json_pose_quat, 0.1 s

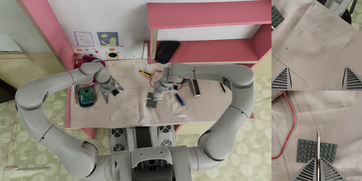R 423 -90 51, 3 22 -98, -99 14 0, 5. L 437 154 109, 0 -10 -99, -57 82 -9, 119. Camera -42 41 1258, 40 -2 -92, -9 -100 -2
{"right": {"position": [0.423, -0.090, 0.051], "rotation": [0.082, -0.653, 0.750, 0.073], "gripper": 0.005}, "left": {"position": [0.437, 0.154, 0.109], "rotation": [0.015, 0.298, -0.953, 0.050], "gripper": 0.119}}

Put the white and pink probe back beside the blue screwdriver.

{"right": {"position": [0.425, -0.089, 0.055], "rotation": [0.084, -0.652, 0.750, 0.072], "gripper": 0.000}}
